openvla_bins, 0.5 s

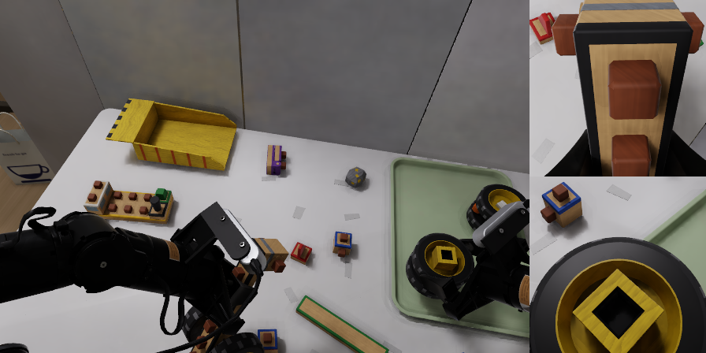R 288 137 627, -40 -5 92, 79 -52 31, 90. L -31 146 536, 61 35 71, 51 52 -69, 31. Camera 693, 0 -62 -78

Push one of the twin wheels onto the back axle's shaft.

95 103 92 180 119 76 124 143 131 124 126 134 143 0
